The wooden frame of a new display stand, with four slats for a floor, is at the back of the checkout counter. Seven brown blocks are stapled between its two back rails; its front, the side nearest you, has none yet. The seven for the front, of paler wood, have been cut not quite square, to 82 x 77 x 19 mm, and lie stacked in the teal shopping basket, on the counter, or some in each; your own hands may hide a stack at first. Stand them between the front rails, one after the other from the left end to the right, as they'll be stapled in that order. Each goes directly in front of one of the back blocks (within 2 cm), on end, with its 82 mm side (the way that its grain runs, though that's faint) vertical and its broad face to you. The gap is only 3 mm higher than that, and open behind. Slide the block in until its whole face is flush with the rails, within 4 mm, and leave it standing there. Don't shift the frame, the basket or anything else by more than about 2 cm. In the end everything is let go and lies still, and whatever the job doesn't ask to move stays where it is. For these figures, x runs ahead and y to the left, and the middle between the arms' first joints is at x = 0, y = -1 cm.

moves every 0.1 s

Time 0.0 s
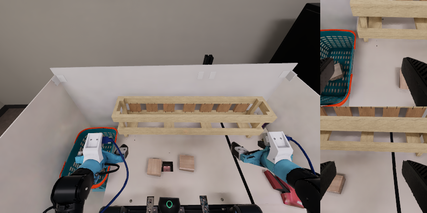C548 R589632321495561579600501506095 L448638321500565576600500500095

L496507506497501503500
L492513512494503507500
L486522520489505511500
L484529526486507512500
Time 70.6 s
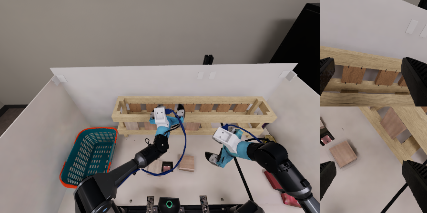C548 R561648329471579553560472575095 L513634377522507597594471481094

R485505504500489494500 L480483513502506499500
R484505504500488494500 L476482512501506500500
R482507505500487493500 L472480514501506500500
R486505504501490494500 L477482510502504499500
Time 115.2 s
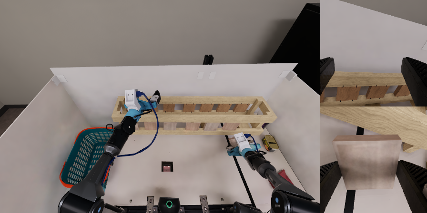C548 R621697354522568570592462509077 L484620388529509595593473474094

R527473509522506509490
R523471509523505512490
R518471507522503513490
R516472505521502515490
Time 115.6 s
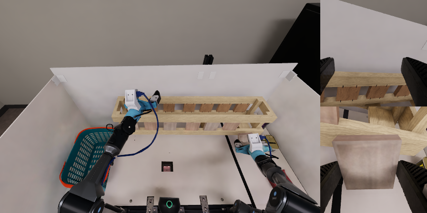C548 R630689356520553582596474493077 L484620388529509595593473474094

R514473503520501516490
R512473502520500517490
R510473504518498517490
R509472507517497516490
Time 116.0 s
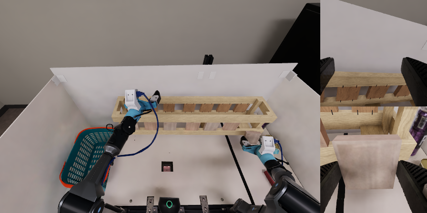C548 R635684356515542590599493487077 L484620388529509595593473474094

R505477514512495510490
R502484517508494504490
R501489518505494500490
R500492516503495499490
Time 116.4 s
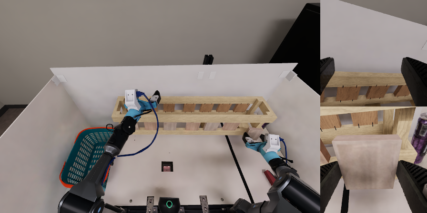C548 R637680361508535593599504490077 L484620388529509595593473474094

R499492514503495499490
R498492511503496499490
R498493510503496499490
R497493511503496499490
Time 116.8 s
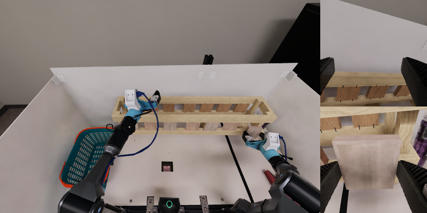C548 R638681363506535594600504492077 L484620388529509595593473474094

R498492512503496499490
R497491511503496499490
R498491508503497499490
R497492505502498499490
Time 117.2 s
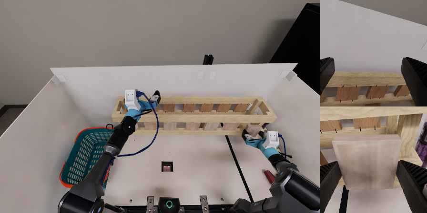C548 R638680366504534594600504494077 L484620388529509595593473474094

R497492504502498499490
R497492503502498499490
R498492503502498498490
R499493502502498498490
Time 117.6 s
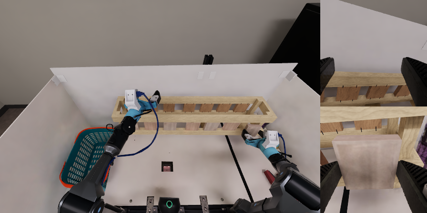C548 R637680366503534594600503495077 L484620388529509595593473474094

R499494502
R499496501
hold
hold
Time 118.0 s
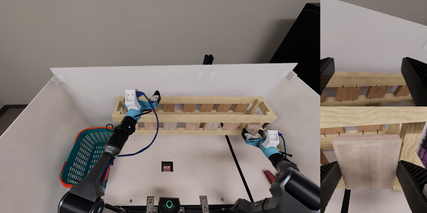C548 R637679367502532595600503497077 L484620388529509595593473474094

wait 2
R500498501
R501495501501500498490
R501493501
R502492501502500497490
R502492502502500497490
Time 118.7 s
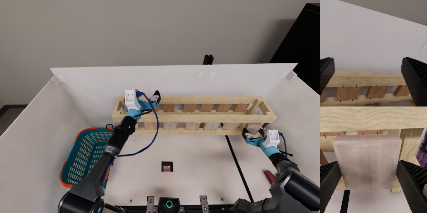C548 R637677367502531595600501497077 L484620388529509595593473474094

R502492502
R501492502
R501493503
R501496504501500500490
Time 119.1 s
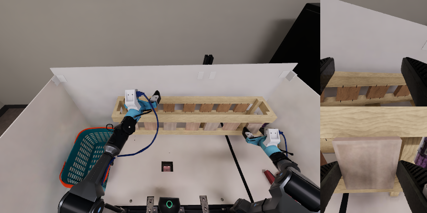C548 R637675368502530595600499498077 L484620388529509595593473474094

R502498505
R502499507
R502499507500499500490
R503500508503500500490
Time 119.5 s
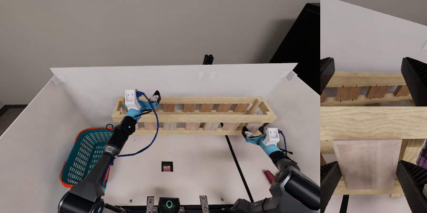C548 R637676369501530595600499499077 L484620388529509595593473474094

R503501508506500500490
R502502507509501500490
R502503506511501500490
R501503504509501500490
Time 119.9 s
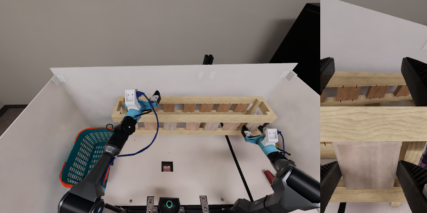C548 R637676371501523597600498499077 L484620388529509595593473474094

R501504502507501501490
R500504501504501501490
R500504500
R500504499
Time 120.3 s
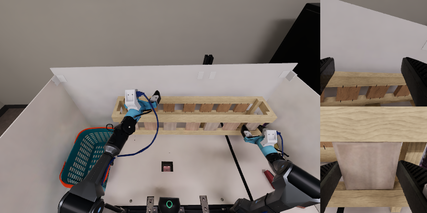C548 R638676372501517599600497499077 L484620388529509595593473474094

R500504499
R499504499
R499504499
R500504499
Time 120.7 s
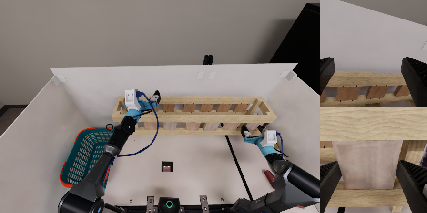C548 R638676372502516599600498499077 L484620388529509595593473474094

R500503499
R500502499
R500502499
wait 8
R500501500500500500514
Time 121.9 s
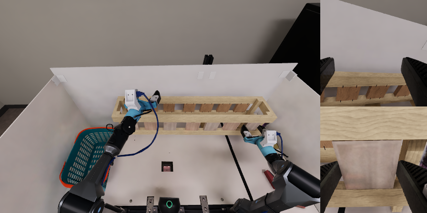C548 R638676372502516599600499498077 L484620388529509595593473474094

R500501500500500500511
R499500500500500500509
hold
R501498491
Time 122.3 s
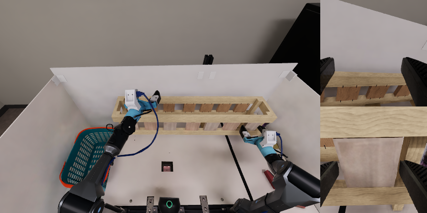C548 R637677372502517599600499498087 L484620388529509595593473474094

R501498481
R499496470500500499507
R499493467501500499507
R498492469501499499505
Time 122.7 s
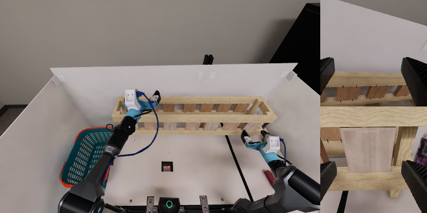C548 R637677363502518598600498498093 L484620388529509595593473474094

R498493476
R498492481
R498491484
R499491487
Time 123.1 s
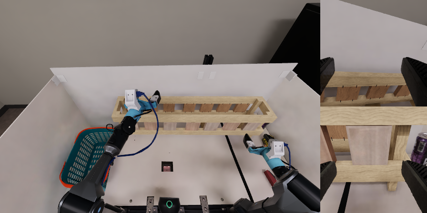C548 R637676356502517598600498499094 L484620388529509595593473474094

R499491489
R499492490
R499492490501501501500
R499493490
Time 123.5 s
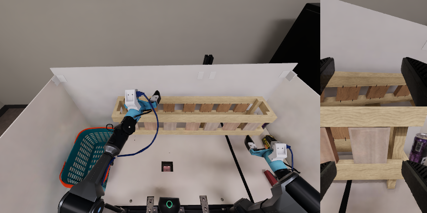C548 R637675353502517598600498498094 L484620388529509595593473474094

R499493491
R499494494
R499495497
R500496499
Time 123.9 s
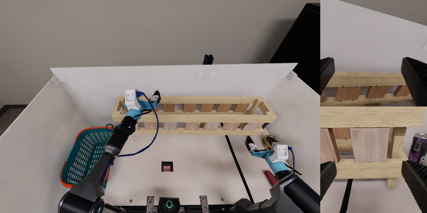C548 R637674352502517598600499498094 L484620388529509595593473474094

R500496499
R500496499
R500496499
R500497499
R500498500
hold
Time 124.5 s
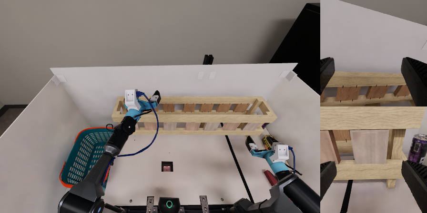C548 R637673352502516599600499498094 L484620388529509595593473474094

hold
hold
hold
hold
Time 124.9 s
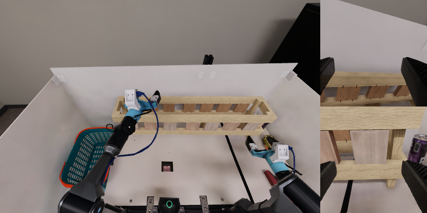C548 R637673352502516599600499498094 L484620388529509595593473474094

hold
hold
hold
hold
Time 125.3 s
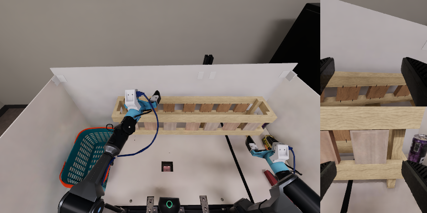C548 R637673352502516599600499498094 L484620388529509595593473474094

hold
hold
hold
hold
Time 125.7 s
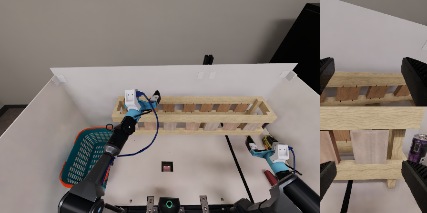C548 R637673352502516599600499498094 L484620388529509595593473474094

done
